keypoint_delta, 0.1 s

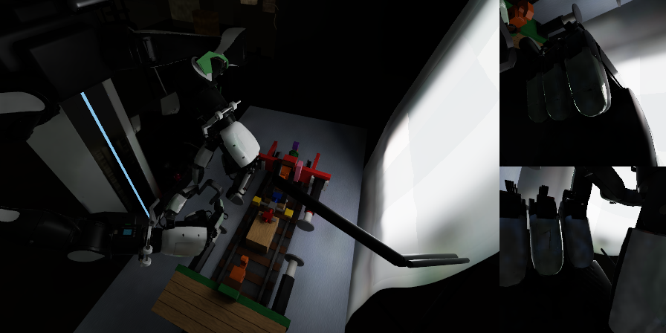R -106 460 330, 49 -35 80, -83 -46 31, 46, tips 38 103 69, 40 32 75, 23 74 8, 39 72 -5, 53 72 -17. L -80 420 335, -43 57 -70, 90 36 -26, 61, tips 26 -115 75, 29 -28 78, 20 -74 9, 32 -73 -5, 47 -73 -20. Camera 679, 0 73 68, 100 0 0

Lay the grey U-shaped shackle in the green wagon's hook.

R500500500462479514538521486t500500500m500500500r500500500l500500500 L498505498464486510533513490t501504500i501496499l500500500
